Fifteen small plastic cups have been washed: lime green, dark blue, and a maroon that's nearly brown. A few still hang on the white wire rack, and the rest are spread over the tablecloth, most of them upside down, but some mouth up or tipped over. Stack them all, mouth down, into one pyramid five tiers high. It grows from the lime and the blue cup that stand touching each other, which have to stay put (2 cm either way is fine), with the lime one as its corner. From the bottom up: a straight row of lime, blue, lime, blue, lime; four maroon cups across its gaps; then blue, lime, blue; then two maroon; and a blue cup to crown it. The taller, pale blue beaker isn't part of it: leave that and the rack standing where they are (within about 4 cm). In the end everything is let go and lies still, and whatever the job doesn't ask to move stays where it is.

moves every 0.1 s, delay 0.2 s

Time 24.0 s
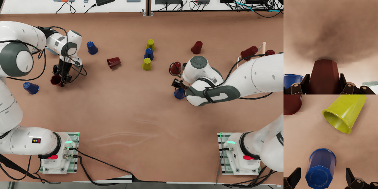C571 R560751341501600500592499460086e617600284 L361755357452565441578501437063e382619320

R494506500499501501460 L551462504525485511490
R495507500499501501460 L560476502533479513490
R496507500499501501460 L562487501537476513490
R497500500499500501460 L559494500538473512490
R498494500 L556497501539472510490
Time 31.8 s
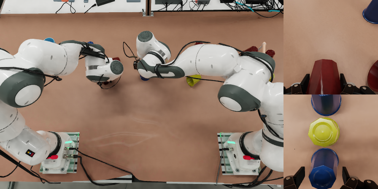C571 R503751374501600500599499485081e586631306 L431759369456586526551500586063e403610301

R504465499 L499498498500500500525
R507448499 L499498499500500500519
R533447497497506505500 L501493498500500500507
R558454495494511510500 L504488497
R579469491489519515500 L511471493
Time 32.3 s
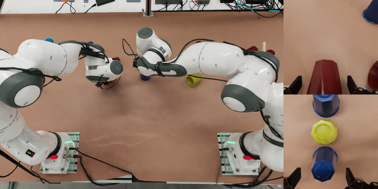C571 R503743374501600500599499484087e589627305 L430759369456586526551500586088e403609300

R589480488485524520500 L517456488
R590486486483527521500 L523446490494505502500
R587488485482528521500 L526440494489511504500
R583490486481528520500 L522453504482519506500
R579490488480528520500 L519468514477525506500
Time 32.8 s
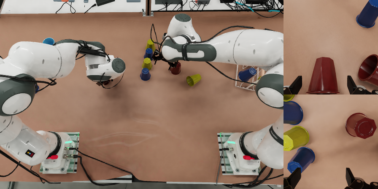C571 R531733374481597485591512460087e608611302 L435747367457586527553500585088e401605295

R577491489477527518500 L517485520473529506500
R576492491476526518500 L515496523470531506500
R575496494474525517500 L516502525468533506500
R574500497474525516500 L519505526467534505500
R564510500478520513500 L522507528466535503500
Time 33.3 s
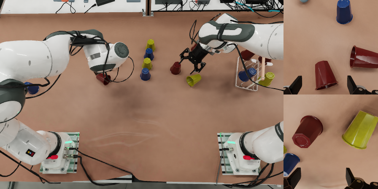C571 R564732369454583468569512429087e625604300 L439733372456588521577525558088e399603291

R555521504483516511500 L523507528466535502500
R532528507489511507500 L523508529466536500500
R513530509494507505500 L523508529465536499500
R499522511497504503500 L523509529465536498500
R493512513499503502500 L523510529465536497500
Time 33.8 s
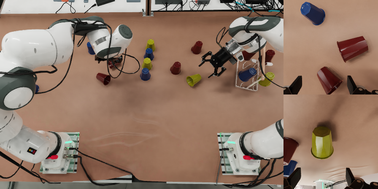C571 R589736365437567461552500415087e634606305 L443730381456589509590544505088e401608300

R493504517501503502500 L524513529465536495500
R493501519502503502500 L524515529465536493500
R493500518502503502500 L524520528465535491500
R493501517501502501500 L523523527464535490500
R495503514 L521530524467531490500
